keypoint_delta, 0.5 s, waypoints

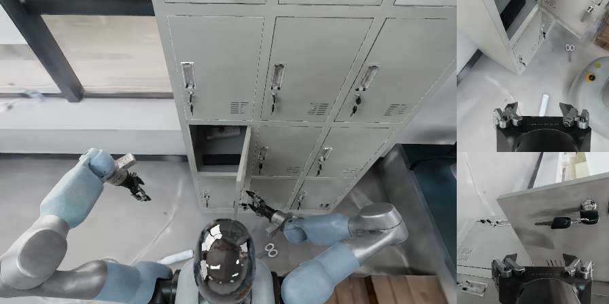R 98 1199 545, -62 39 68, -18 -92 35, 89. L -333 989 477, 26 96 14, 50 -1 -87, 81. Camera 1778, 0 83 56, 100 0 0

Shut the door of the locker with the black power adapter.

R485488503491459515506540484 L499499500503500497498500505
